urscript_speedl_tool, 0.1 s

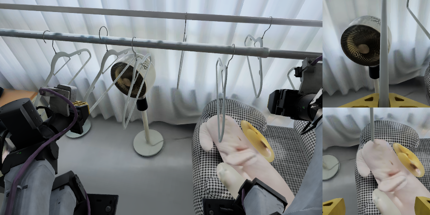R 335 346 326, 16 64 75, 98 -3 -19, 54. L -247 399 373, 27 26 93, 96 2 -29, 5. Camera 568, -1 74 67, 100 1 0

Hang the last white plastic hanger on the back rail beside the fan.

speedl(in_tool([0.000, 0.000, 0.000, 0.00, 0.00, 0.00]), a=5) # right
rq_move(106) # right
speedl(in_tool([0.065, 0.000, 0.022, 0.03, 0.03, 0.01]), a=5) # left
rq_move(255) # left
